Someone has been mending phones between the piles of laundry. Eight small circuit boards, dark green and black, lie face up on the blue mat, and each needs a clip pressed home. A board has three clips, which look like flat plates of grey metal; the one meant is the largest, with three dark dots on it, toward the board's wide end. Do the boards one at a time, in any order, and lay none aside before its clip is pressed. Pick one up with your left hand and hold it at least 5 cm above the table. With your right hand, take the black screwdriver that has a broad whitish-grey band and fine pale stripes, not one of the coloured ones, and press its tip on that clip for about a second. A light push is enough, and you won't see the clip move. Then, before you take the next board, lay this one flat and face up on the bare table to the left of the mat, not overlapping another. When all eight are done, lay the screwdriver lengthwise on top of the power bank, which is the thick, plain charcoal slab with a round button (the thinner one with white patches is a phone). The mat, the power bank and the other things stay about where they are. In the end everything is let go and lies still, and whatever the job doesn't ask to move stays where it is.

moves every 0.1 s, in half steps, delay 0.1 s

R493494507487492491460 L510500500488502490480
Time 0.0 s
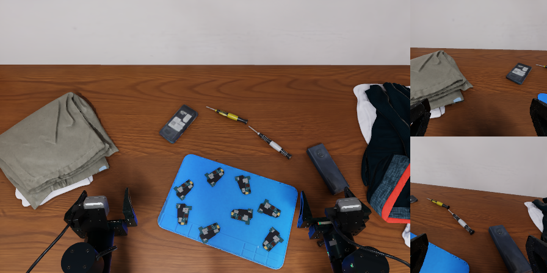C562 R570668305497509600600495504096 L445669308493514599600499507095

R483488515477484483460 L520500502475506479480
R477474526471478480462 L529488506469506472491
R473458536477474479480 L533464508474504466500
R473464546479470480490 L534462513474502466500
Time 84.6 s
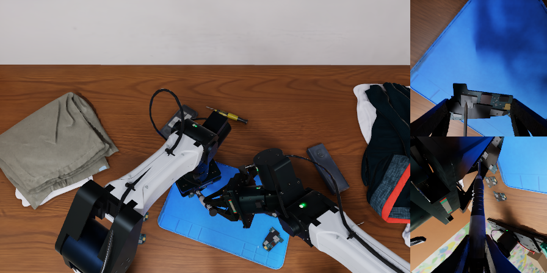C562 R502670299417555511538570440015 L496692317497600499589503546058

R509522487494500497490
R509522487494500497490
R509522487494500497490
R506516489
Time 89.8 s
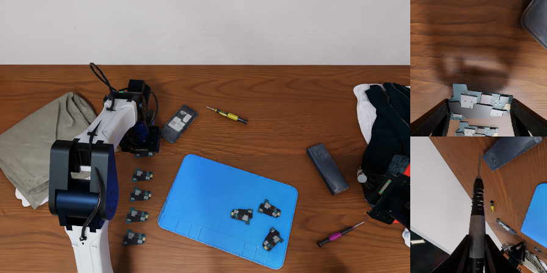C562 R589659311478560576452561437015 L458706350500600503600500499058

R516446511517500487490 L497530485490500500490
R516448511517500487490 L499526485492500500490
R510454510514498488490 L498516489
R505470507510498492490 L501504496
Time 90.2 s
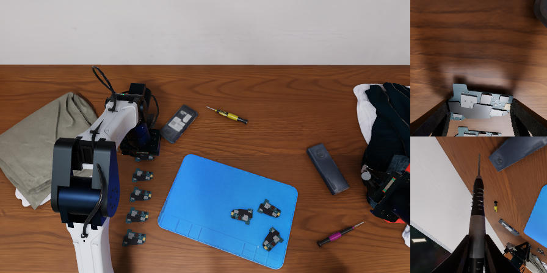C562 R590655312480558579453565440015 L458710348500600499600500499058

R503484505505498495490 L500500502
R502492502
hold
hold
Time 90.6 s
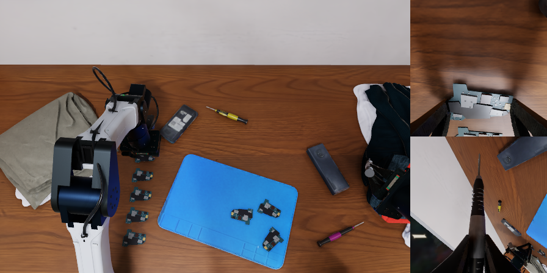C562 R591652313481556580456568442015 L458710347500600499600500499058

hold
hold
L502498502500500500519
L502498502500500500519
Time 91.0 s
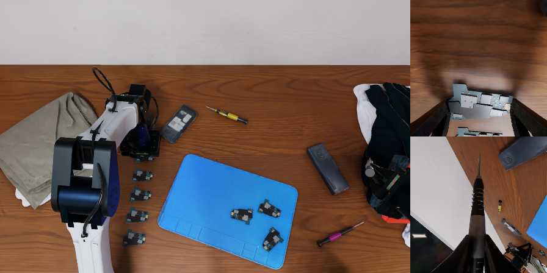C562 R591652313481556580456568442015 L458710347500600498600500499061

L504468501500500500512
L504438501
L538416493504506499500
L571404489511510498500
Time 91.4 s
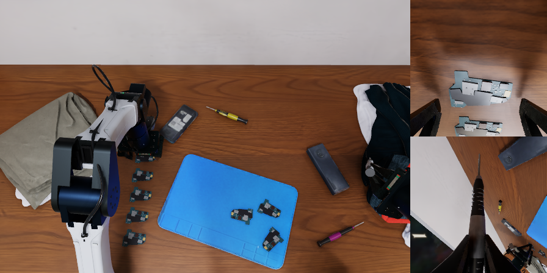C562 R591652313481556580456568442015 L457708345499600494600501499075

L598392478513514498500
L614384477517516497500
L613386475517514497500
L608392470515512497500
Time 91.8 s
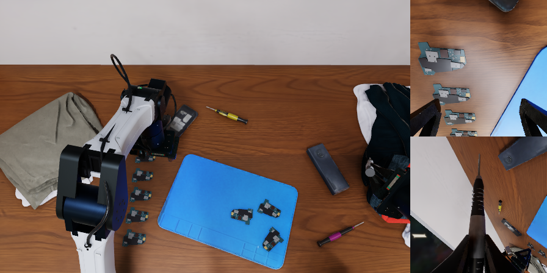C562 R591652313481556580456568442015 L471697339498600493599501489075

L601416470513508496500
L595438471513506496500
L587452470511504496500
L586460467509504496500
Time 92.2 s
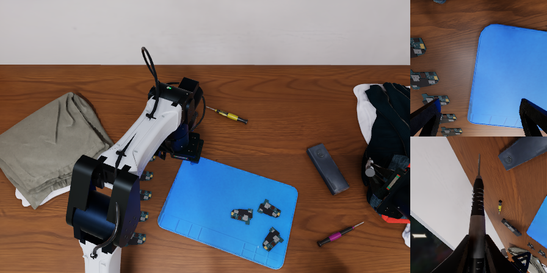C562 R591652313481556580456568442015 L486689334497600495598502481075

L588464468509506496500
L588468468509506496500
L588476466509506496500
L586484466507506495500
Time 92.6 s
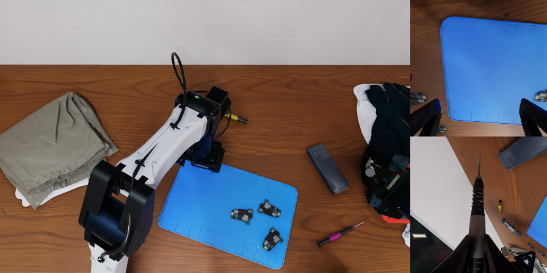C562 R591652313481556580456568442015 L499688328497600496597502475075

L586490466507504495500
L588496468505504497500
L590506468505506497500
L586510467503506496500
